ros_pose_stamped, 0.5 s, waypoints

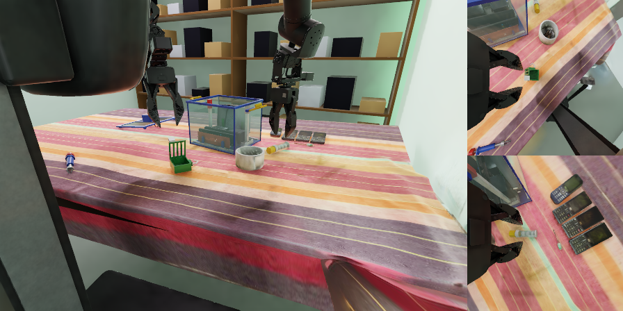R 494 -321 64, 0 0 -100, -57 -82 0, 46. L 256 -9 135, -25 -25 -94, -69 72 0, 46. Camera -361 -415 321, 88 28 -38, 31 -95 0
right_pose: {position: {x: 0.4944, y: -0.3207, z: 0.0638}, orientation: {x: 0.955, y: -0.297, z: 0.001, w: 0.000}}
right_gripper: {position: 0.0462}
left_pose: {position: {x: 0.2557, y: -0.0091, z: 0.1354}, orientation: {x: 0.367, y: -0.913, z: 0.069, w: 0.166}}
left_gripper: {position: 0.0456}

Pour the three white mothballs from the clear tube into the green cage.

right_pose: {position: {x: 0.4929, y: -0.3225, z: 0.0422}, orientation: {x: 0.955, y: -0.297, z: 0.002, w: 0.000}}
right_gripper: {position: 0.0459}
left_pose: {position: {x: 0.2550, y: -0.0091, z: 0.1352}, orientation: {x: 0.367, y: -0.913, z: 0.069, w: 0.163}}
left_gripper: {position: 0.0458}
